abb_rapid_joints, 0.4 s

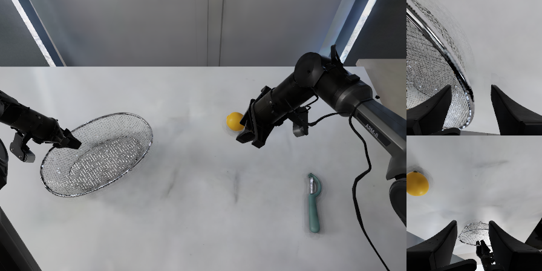R joints 22 108 -91 29 67 116, 367 -60 180, 4 47 -88, -97 23 7, 46. L joints 25 128 -93 -31 65 -106, 420 419 49, 16 -39 -91, 60 77 -23, 57. Camera -22 32 714, 57 1 -82, 1 -100 0
T_ROB_R: MoveAbsJ [22.2,108.2,-91.1,28.6,66.7,115.8], vmax, fine, tool0;
T_ROB_R: g_MoveTo 45.7;
T_ROB_L: MoveAbsJ [25.3,128.3,-93.2,-30.7,65.4,-105.7], vmax, fine, tool0;
T_ROB_L: g_MoveTo 57.0;

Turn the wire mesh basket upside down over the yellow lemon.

T_ROB_R: g_MoveTo 46.1;
T_ROB_L: MoveAbsJ [25.2,128.3,-93.1,-30.7,65.1,-105.6], vmax, fine, tool0;
T_ROB_L: g_MoveTo 47.5;
